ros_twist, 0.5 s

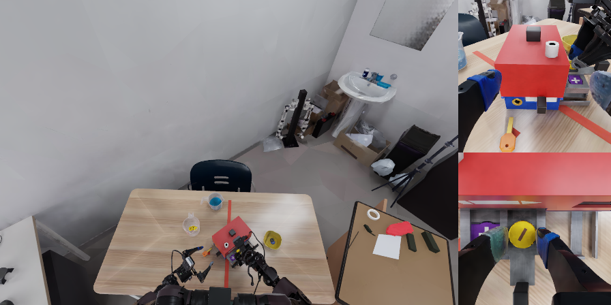R 284 -58 77, 44 37 -82, 66 -75 1, 25. L 240 96 149, 66 -75 -1, -75 -66 0, 80. Camera -66 -15 1238, 67 3 -74, 5 -100 1

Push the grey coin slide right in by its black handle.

right_twist: {linear: {x: 0.001, y: -0.001, z: 0.002}, angular: {x: 0.00, y: -0.01, z: 0.00}}
right_gripper: {position: 0.040}
left_twist: {linear: {x: 0.000, y: 0.000, z: 0.000}, angular: {x: 0.00, y: 0.00, z: 0.00}}
left_gripper: {position: 0.080}
